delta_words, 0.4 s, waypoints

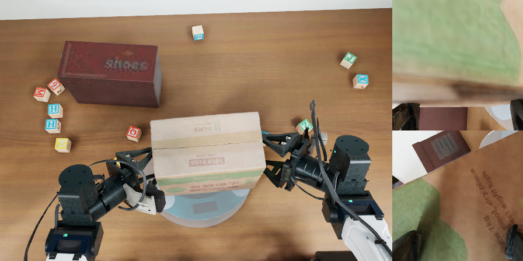R 143 737 235, -80 31 50, 1 86 -52, 67. L -99 747 205, 67 36 65, 5 85 -52, 68. Camera 895, 0 93 36, 100 0 0

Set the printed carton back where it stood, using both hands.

R right 21 up 51 away 34 tipaway 4 ccw 5 tipleft 3 open 1 L right 111 up 65 away 52 tipaway 3 cw 6 tipright 2 open 1
